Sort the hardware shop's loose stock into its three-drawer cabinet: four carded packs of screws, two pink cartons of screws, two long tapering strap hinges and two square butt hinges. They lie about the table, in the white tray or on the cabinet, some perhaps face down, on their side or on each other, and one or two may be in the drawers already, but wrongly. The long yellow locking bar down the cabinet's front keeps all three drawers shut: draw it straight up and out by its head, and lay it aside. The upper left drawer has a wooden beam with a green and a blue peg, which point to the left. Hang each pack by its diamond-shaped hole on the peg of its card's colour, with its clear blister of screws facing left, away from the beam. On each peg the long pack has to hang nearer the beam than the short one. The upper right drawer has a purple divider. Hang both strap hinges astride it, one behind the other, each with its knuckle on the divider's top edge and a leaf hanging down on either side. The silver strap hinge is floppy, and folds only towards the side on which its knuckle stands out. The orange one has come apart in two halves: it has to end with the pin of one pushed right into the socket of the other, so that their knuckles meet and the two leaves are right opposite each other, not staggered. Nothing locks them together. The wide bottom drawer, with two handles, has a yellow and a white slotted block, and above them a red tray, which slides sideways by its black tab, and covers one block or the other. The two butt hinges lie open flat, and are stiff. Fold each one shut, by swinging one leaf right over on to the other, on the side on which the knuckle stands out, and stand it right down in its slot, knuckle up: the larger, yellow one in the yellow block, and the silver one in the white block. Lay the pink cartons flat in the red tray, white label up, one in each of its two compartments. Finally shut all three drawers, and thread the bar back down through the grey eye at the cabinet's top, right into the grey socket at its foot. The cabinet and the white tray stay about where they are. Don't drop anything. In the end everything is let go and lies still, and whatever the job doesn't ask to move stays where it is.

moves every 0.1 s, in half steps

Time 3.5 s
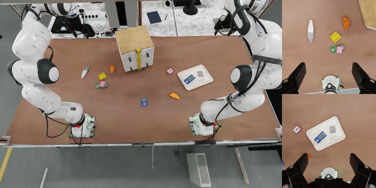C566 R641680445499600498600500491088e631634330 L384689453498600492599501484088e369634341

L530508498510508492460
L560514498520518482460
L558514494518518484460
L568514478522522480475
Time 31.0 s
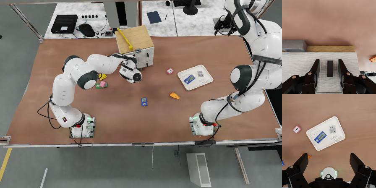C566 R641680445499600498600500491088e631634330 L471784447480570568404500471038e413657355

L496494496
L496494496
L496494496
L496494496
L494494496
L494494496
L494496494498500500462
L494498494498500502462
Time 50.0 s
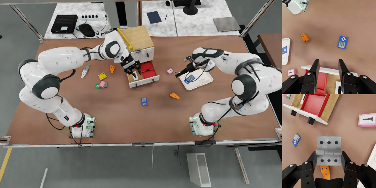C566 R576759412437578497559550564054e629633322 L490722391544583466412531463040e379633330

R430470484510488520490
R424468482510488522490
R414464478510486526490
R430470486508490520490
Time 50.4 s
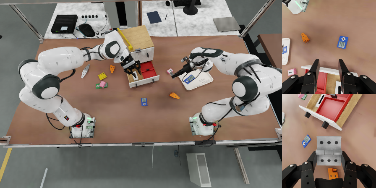C566 R565755408430571493547553570054e629633321 L489722391544583466412531463040e379633330

R428470486508488520490
R422466488510488522490
R410462488510484526490
R426468496508488520490
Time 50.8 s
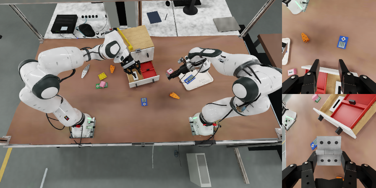C566 R555751403424564488534555576054e628633321 L489722391544583466412531463040e379633330

R424468496508488520490
R420470498508488522490
R408468494508486526490
R424478500506490520490
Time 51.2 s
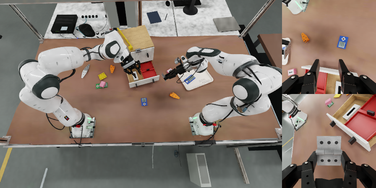C566 R544745398419557483521555581054e628633321 L489722391544583466412531463040e379633330

R420482502506488520490
R414484502506486522490
R402482500506484524490
R418490508504488520490
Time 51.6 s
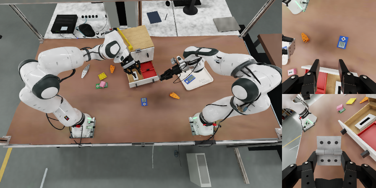C566 R534741394416549477508553584054e627633323 L489722391544583466413531463040e379633330

R414490508504488520490
R410488506504488522490
R404484502506486524490
R416490506504488520490
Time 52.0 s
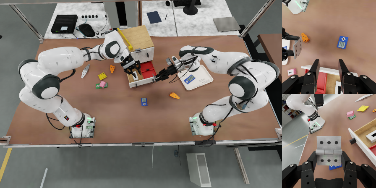C566 R524737390414542470495551586054e624634327 L489722391544583466413531463040e379633330

R422494510504490518490
R430496514502494516490
R434496514502494516490
R440498516500496514490
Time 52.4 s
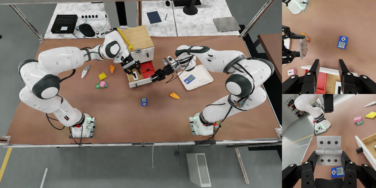C566 R516734388414536465485548587054e621634331 L489722391544583466412531463040e379633330

R446500516500498512490
R452504520500500510490
R458504520500500508490
R460504520500500508490
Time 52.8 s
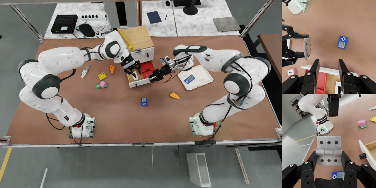C566 R512733386414534462480546586054e620635333 L490722391544583466412531463040e379633330

R460504520498502508490
R460504520498502508490
R464508520498502508490
R468510522498504506490
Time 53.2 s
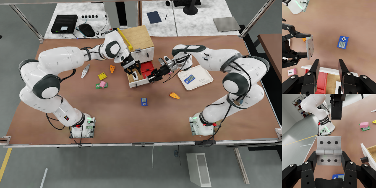C566 R510732385414532461477545586054e619635334 L490722391544583466413531463040e379633331

R472512524498506506490
R476512526498506504490
R478510526498506504490
R478510526498506504490
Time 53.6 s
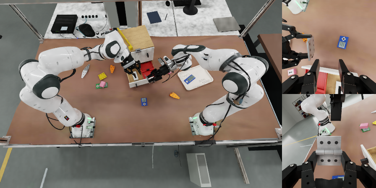C566 R509732386413531461477545586054e618635335 L490722391544583466413531463040e380633331

R480512522498506502490
R486512516
R492510510
R498504506
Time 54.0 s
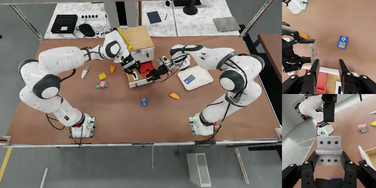C566 R506734388412530462478546586054e616636338 L490722391544583466413531463040e380633331

hold
R504494500
R504494498
R504494496
R504494496
R504494496
R506494496
R506494496
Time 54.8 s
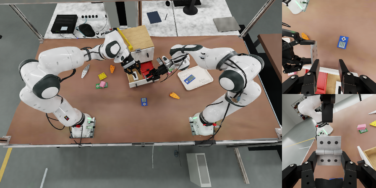C566 R506734389412530463479546586054e616636338 L490722391544583466413531463040e380633331

R506496496
R506498496
R506502496
R506504496
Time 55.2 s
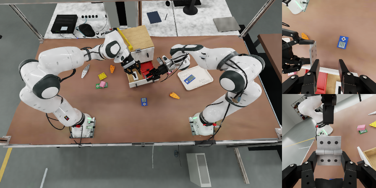C566 R506733389412530463479545587054e616636337 L490722391544583466412531463040e380633331

R504504496
hold
hold
hold
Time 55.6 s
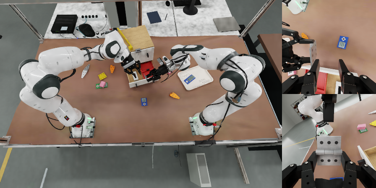C566 R507733388412531463479545587054e617636337 L490722391544583466412531463040e380633331

hold
L508514494
L514528488500498498500
L520542484502496496500
L526552482502494494500
L526556480504494494500
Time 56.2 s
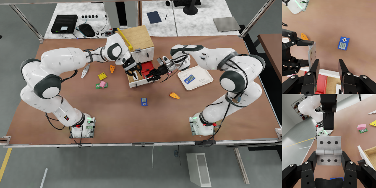C566 R507733388412531463479545587054e617636337 L492727389544583466413531462040e381633331

L526558478504494492500
L518542484504496492500
L510526490504498494500
L502514494504500494500
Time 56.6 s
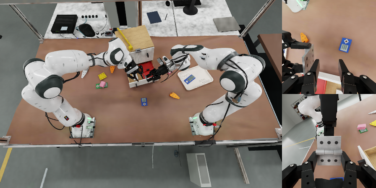C566 R507733388412531463479546587054e617636337 L495732387546582467414532460040e383634332

L502506498504500494500
L514498504504500494500
L524492512506500494500
L536490516
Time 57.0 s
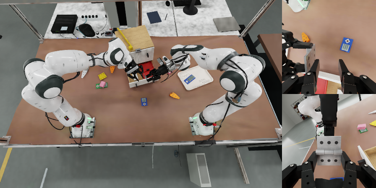C566 R507733388412531463479546586054e617636337 L496731388547582468415533459040e383634332

L546486518
L554490520
L554498518
L550502514
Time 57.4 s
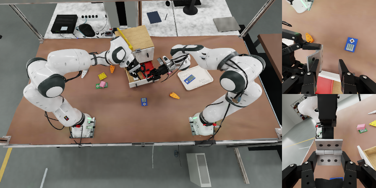C566 R507733389412531463479546587054e617636337 L501730389548582469415535461040e385635334

L544508508
L538512506
L532514502
L530516502
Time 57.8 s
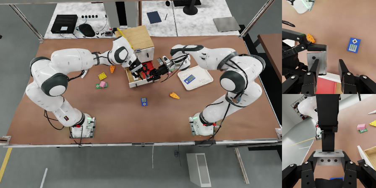C566 R507733389412531463479546587054e617636337 L504730390548581468415535461040e387636336

L528518500
L528520498
L524518498
L520516498
